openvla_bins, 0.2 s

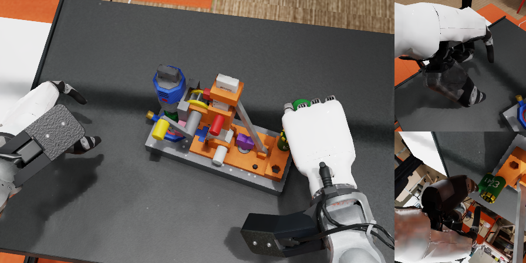R 152 -2 732, 11 -11 99, -34 -94 -7, 30, tips 11 81 183, 0 126 183, -11 82 116, -28 85 117, -46 87 119. L -157 -16 705, 55 12 83, 39 84 -38, 59, tips 6 -66 187, -4 -142 183, -16 -84 118, -33 -83 117, -51 -87 118. Camera 765, 0 -41 -91

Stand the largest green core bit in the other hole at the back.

127 123 131 123 143 105 72 128 128 128 128 128 128 128 128 128 128 128 128 128 128 128 128 128 128 128 128 128 163 128 128 128 128 128 128 128 128 128 128 128 128 128 128 128
